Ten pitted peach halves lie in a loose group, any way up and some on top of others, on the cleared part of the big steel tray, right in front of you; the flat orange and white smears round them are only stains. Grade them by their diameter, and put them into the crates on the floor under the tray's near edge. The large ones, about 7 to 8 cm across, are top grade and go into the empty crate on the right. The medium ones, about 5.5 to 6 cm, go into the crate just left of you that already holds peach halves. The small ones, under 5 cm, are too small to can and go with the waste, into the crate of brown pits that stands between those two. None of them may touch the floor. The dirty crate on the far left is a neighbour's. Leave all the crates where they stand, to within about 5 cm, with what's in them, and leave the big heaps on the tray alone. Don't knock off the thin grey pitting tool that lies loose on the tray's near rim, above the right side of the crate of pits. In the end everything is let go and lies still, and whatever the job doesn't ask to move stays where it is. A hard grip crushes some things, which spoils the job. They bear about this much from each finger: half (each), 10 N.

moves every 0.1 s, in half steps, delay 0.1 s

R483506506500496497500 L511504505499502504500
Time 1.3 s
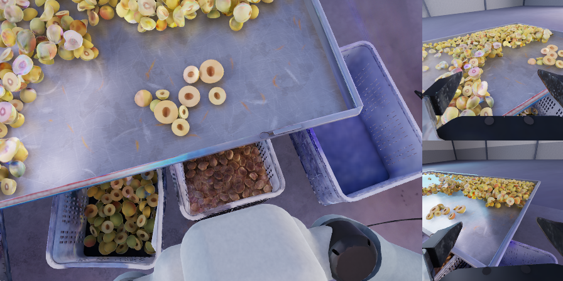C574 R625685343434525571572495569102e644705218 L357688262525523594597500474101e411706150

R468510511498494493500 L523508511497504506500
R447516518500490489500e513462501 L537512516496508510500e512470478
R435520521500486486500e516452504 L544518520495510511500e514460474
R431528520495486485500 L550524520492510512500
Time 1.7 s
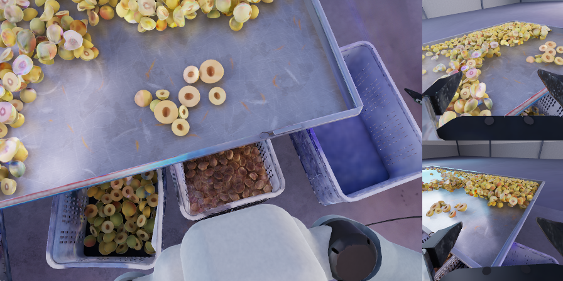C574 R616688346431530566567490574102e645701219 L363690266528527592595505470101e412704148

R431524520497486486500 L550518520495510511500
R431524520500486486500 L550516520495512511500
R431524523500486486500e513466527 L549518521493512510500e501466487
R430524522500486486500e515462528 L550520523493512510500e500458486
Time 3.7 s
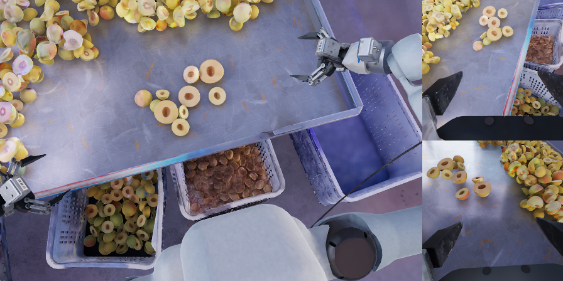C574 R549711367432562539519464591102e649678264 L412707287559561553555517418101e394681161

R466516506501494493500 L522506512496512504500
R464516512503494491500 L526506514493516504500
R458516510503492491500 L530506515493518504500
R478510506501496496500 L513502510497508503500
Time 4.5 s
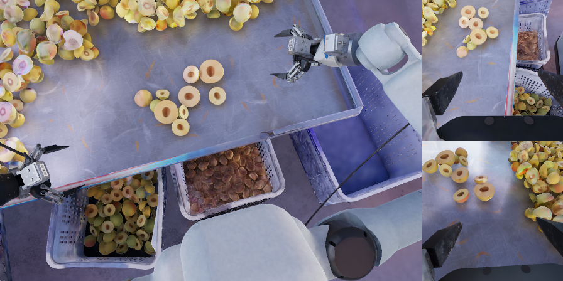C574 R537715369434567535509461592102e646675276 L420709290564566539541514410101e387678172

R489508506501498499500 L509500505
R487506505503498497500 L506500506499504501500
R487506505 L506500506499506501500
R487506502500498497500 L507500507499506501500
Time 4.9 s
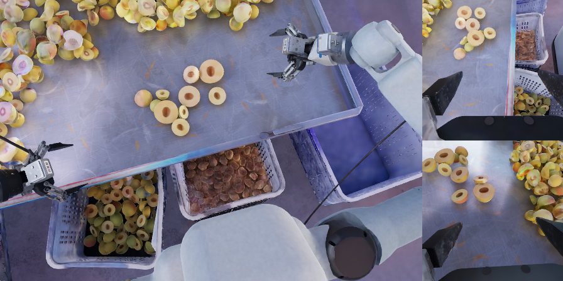C574 R535716370435567535508460591102e644674278 L422710291565566536538513408101e385678174

R490508502 L504500504
R496504502
R500504503
hold
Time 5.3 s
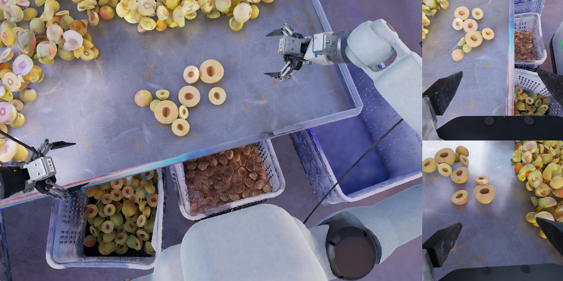C574 R534717370435568534507460591102e644673280 L422710291566567535537513408101e384678176

hold
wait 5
R486504498503492494495
R470510494507484490495
R450512489510474487495
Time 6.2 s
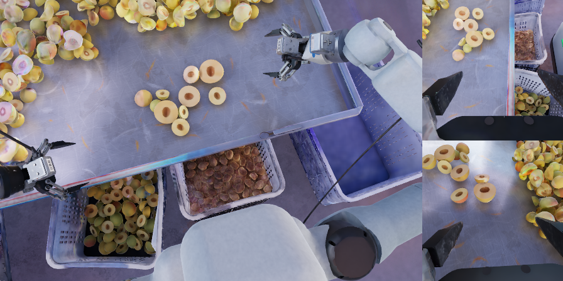C574 R531718370436570533500458591099e642672283 L422709291565567535537513408101e384678176

R443516487510468484495
R440518487511468483495
R443518490511468483495
R440516487511468483495
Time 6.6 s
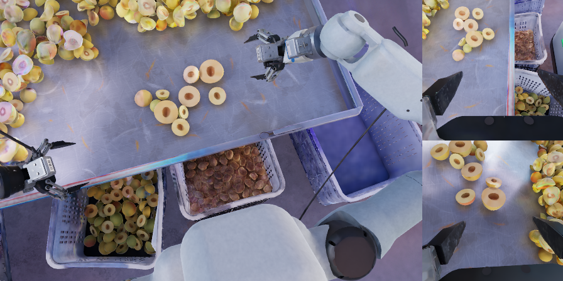C574 R520723367439575524474453584093e635669294 L422709291565567535537513408101e384678176

R440514490512468481495
R442516489512468481495
R442516489511468483495
R443516487511468483495
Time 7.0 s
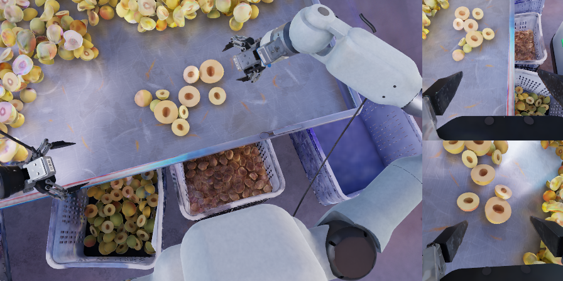C574 R508727365445582517450451571087e624665305 L422709291565567535537513408101e384678176

R445516489512468484495
R445516489512468484495
R445516489512468481495
R442516489512468481495
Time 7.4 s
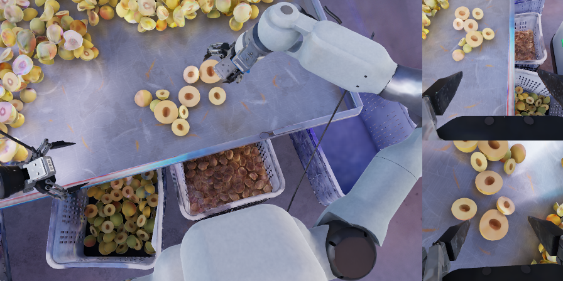C574 R497731362452587512429453553081e612661314 L422709291565567535537513408101e384678176

R442516489511470483495
R446516490511470483495
R446516490512468481495
R446516490512468481495
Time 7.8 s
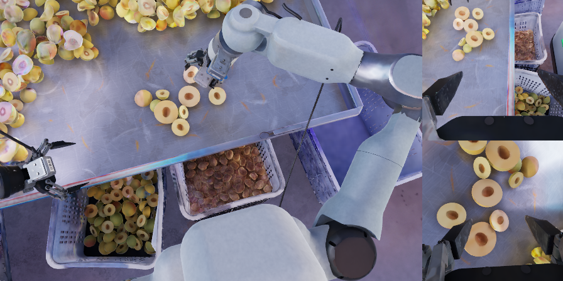C574 R486736360461592510414460531075e596657322 L422709291565567535537513408101e384678176

R445516489512468481495
R446516490514470483495
R446516490514470483495
R470508494507482490495
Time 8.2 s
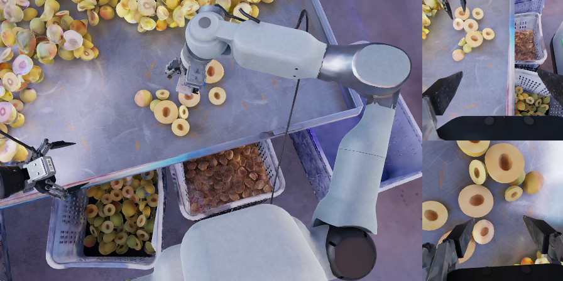C574 R475740357471595511405471507069e580654325 L422709291565567535537513408101e384678176

R472506495505484491495e452480501
R472508498508482488495e445478500
R464508491508480488495
R482504499504490493495
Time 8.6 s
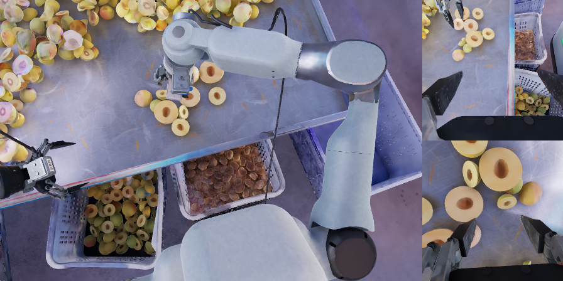C574 R469742355477596512403477493063e570651326 L422709291565567535537513408101e384678176

R487502502503492494495
R487504499506490494495
R484506496506490494495
R487504496503492494495
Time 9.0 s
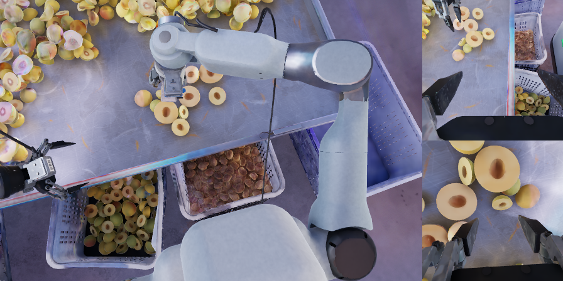C574 R467743356480597514403481487058e564651326 L422709291565567535537513408101e384678176

R489502497501492496500
R490504499503492497500
R491504497503494497500
R490504496501494496500e479492496
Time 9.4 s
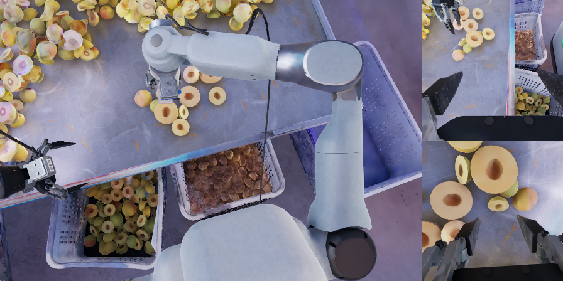C574 R464743355481597515403484482055e560650326 L422709291565567535537513408101e384678176

R494502497e484492496
hold
hold
hold
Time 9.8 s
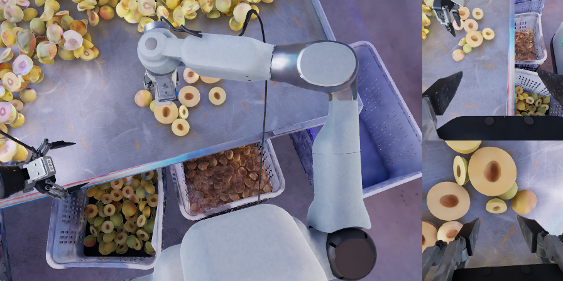C574 R464744355482597515403486480055e558651326 L422709291565567535537513408101e384678176

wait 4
R497524503
R497550506
R497568506
R494568506
R494552506500500500495
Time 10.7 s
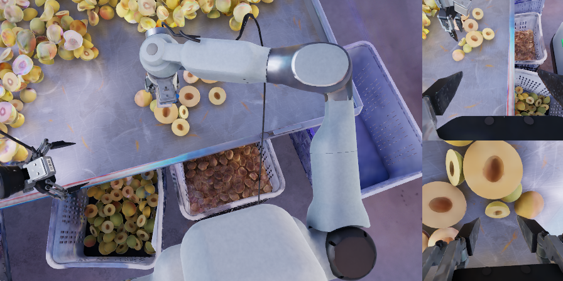C574 R462754356482597515403485480055e557655327 L422709291565567535537513408101e384678176

R496540504500500500495e496542510
R497526503500500500495e500538508
R496520499497502500495
R499508501500502500495
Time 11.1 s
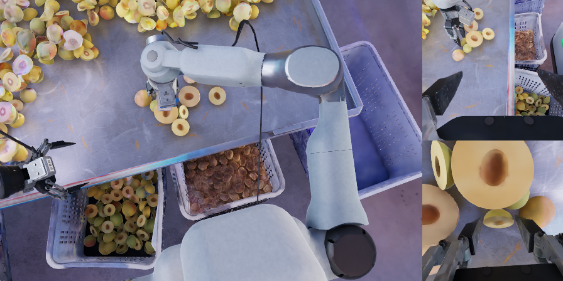C574 R462760357482597515403485480049e556660328 L422709291565567535537513408101e384678176

R499504501500500500495
R497502497500500500495
R497502497500500500495
R498502496500500500495
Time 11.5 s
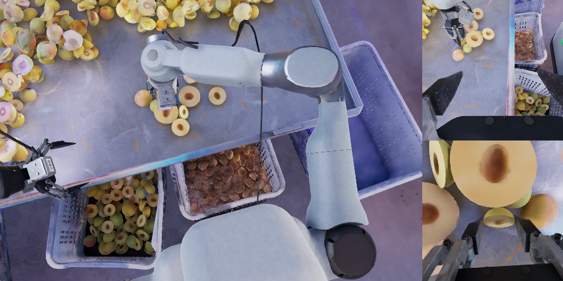C574 R462760358482597515403486480043e556661328 L422709291565567535537513408101e384678176

R500502497500500500495
R499502499500500500495
R499502499500500500495
R500474497500500500508
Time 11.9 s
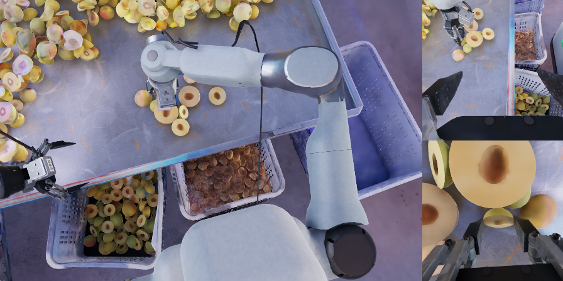C574 R462760357482597515403485480042e556660328 L422709291565567535537513408101e384678176

R501446499
R497414503
R499398507
R499432507
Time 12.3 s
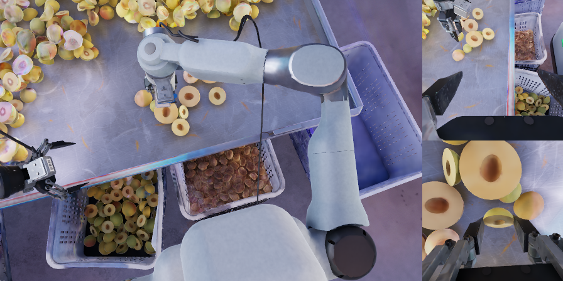C574 R462747356483598514403486480042e556656327 L422709291565567535537513408101e384678176

R497472509
R503498503
R503498503
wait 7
R512498487496502502500 L509506505502506504495
R523496475493506502500 L516512512504510507495
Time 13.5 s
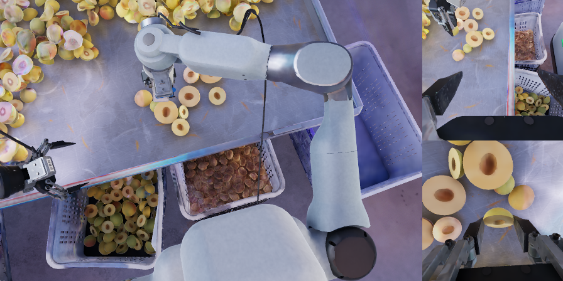C574 R463744356482597514403485481042e559653327 L423710292565568535536513408100e384678177

R536494460492510503500 L527516518507516507495
R540492447489510506500 L532522519507518510495
R547492442487510505500e561476491 L533526520507518510495
R547490442487510505500e556472487 L534528519507520510495
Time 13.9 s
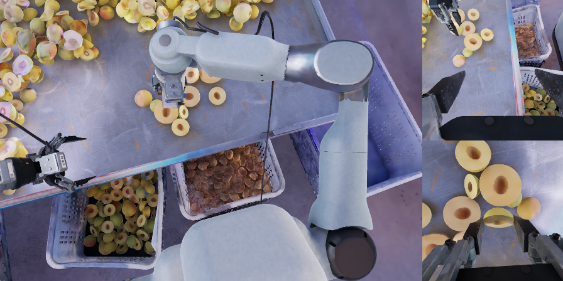C574 R471742347480598507402481491042e569651326 L428713297564570532523522405093e381678183

R547492445487510505500 L533528518506520511495
R548494444487512505500 L536526518506520511495
R545494441489510506500 L534526519507520510495
R544492439487508507500 L534526519507520510495
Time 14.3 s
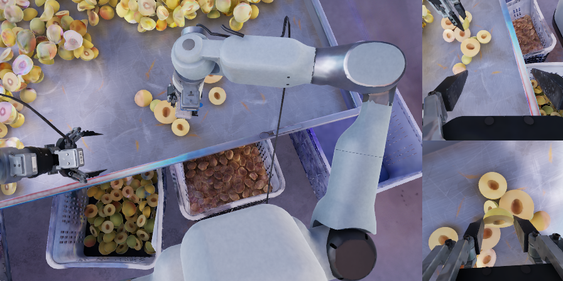C574 R481741336477597500403477501042e581649324 L434717301562574527507529405087e379678191

R541492440487508507500e565490479 L533526518506520511495
R541494440489510509500e564490476 L533526518506520511495
R545494441489508509500 L533526518506520511495
R547496439489508509500 L533526518506520511495
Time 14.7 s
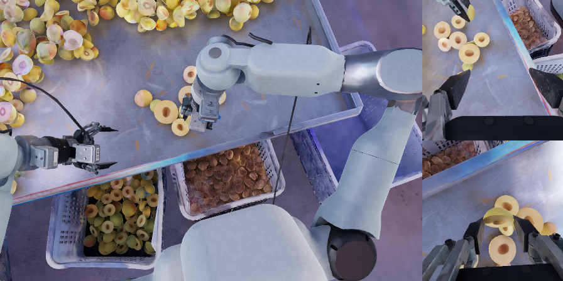C574 R489739324471595493405471510042e595649319 L440722306559578523491535407081e377678200

R541496440488508510500 L534524516505522513495
R539496435488506510500 L533524515505520513495
R539496435489508512500 L532522516505520513495
R539496435490506513500 L532522516503520511495e498484551
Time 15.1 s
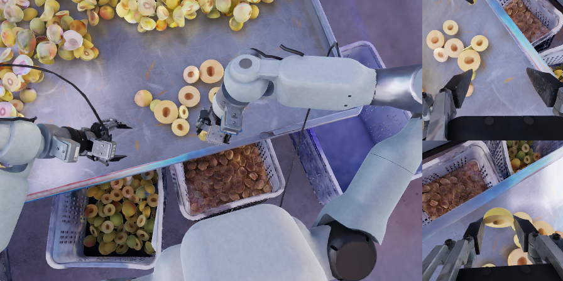C574 R498738312463592487408465519042e611653312 L446726310554582519475537411075e376677210

R539498435490506513500 L532522516503520511495e500480552
R538500434490506513500 L524522518505520513495
R538502434490506513500 L524520518505520513495
R539506435489508514500 L524520518503520514495
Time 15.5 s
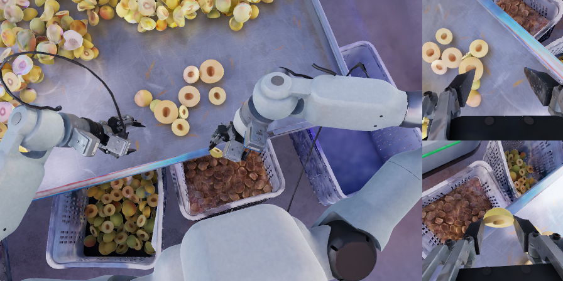C574 R505737300453587483413458526042e626659301 L453730314549586514458538417069e376675221

R539518438490508513500 L526520516503520514500
R538532440493508513500 L526518516502520513500
R533548451496510510500 L524518515502518513500
R529558461497512509500 L524520518503518514500e513468553
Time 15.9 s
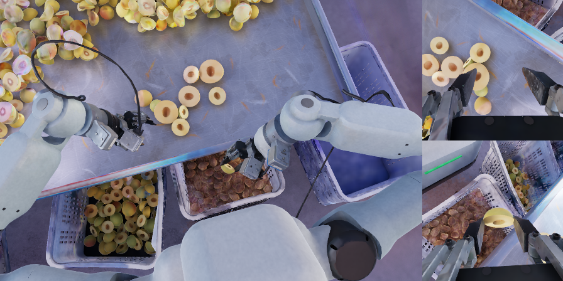C574 R513743291444581484420451534042e639668288 L458733318542590511444535425066e378673233

R519566474500510506500 L524520515502520516500e517462555
R512570484501510501500 L522518515500520517500
R508572494503510500500 L520518516500518514500
R508572500503510500500 L522518515500518514500
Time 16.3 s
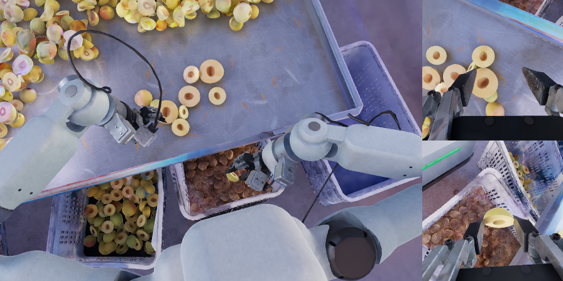C574 R515756289441580491424448538042e643674280 L464736322534594507430530435066e382668244

R506574503503510497500 L520518514502518516500e527462550
R504574507504510496500 L522516515502518516500e530454550
R503574508506508497500 L516516515500518517500
R506574508504508498500 L516516515500518517500
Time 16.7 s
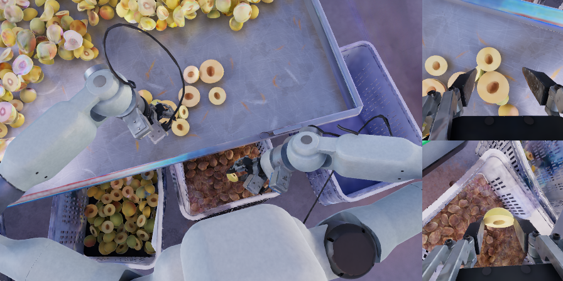C574 R516770292441581499426446541042e642676283 L469738325524597505419523446066e387662255

R506574508504508498500 L519516515500518517500
R506574508506510497500 L519514515499518516500e545450548
R504570507506508497500 L513512512498514514500e543442539
R504560504503506497500 L500510511499510513500
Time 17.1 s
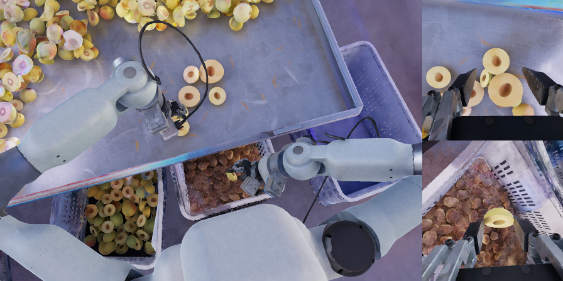C574 R516784295442581507428445543042e639678289 L473740328514599503411514457066e394656264

R504548504503506497500 L502510507500508508500
R503528503 L500508503500504506500e517470508
R501522499501502499500e481494526 L499506501e518462504
R499522504e478492529 L493504502499500504500
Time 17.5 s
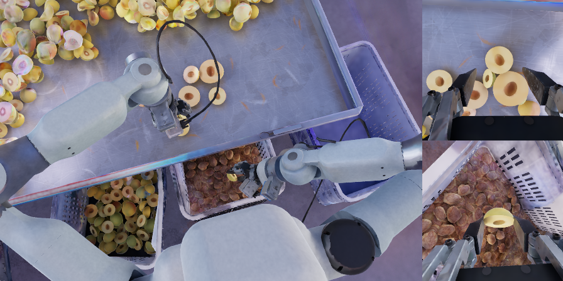C574 R516791296443581510429445544042e636680294 L475741329511599502409511461066e399651268

R502524504503502500500 L493504502499502504500
R503520506 L497504500
R503518500 L497504500e513474501
R500514503501502499500e479492525 L496506502e514470500
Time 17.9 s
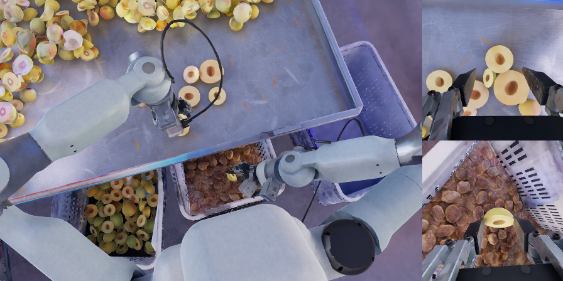C574 R517795297443581512430444545042e633679298 L475741329510599502408510462066e401647268

R500514503e477490527 L492504500499500504500
R501512501 L494504500499502504500
R502512504503502500500 L497504500
R499506501 L494504500
